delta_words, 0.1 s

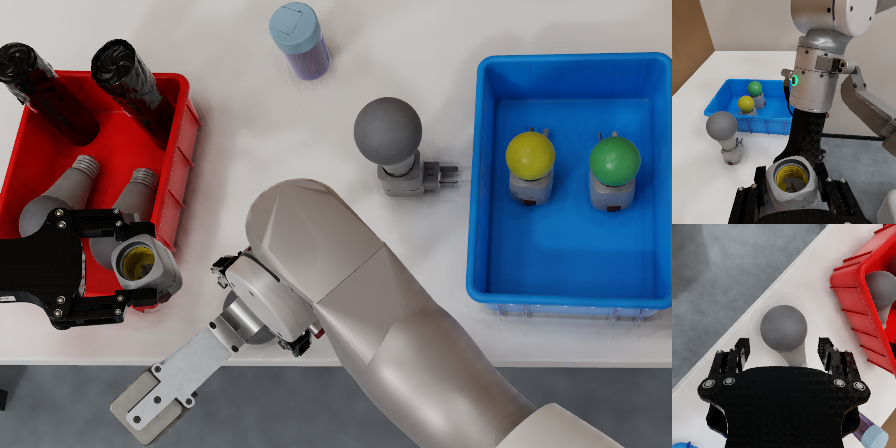R -235 783 234, -38 91 17, -63 -39 67, 68. L -291 650 236, 94 32 10, 10 0 -99, 46. Camera 870, -19 91 36, 98 21 0

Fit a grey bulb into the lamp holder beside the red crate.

R right 0 open 1 L right 0 tipaway 0 close 46
